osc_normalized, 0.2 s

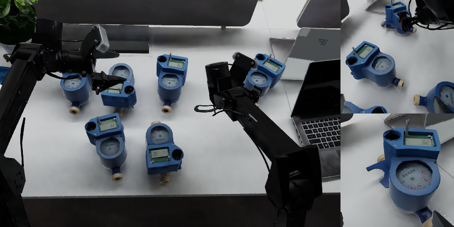R 550 -238 137, 69 -49 -53, -56 -83 3, 87. L 483 129 263, 28 -86 -42, -94 -33 5, 87. Camera -1 0 871, 50 -2 -87, 3 -100 4

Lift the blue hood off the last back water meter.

[0.012, -0.094, 0.003, -0.013, -0.011, -0.053, -1.00, 0.000, 0.000, 0.000, 0.000, 0.000, 0.000, -1.00]
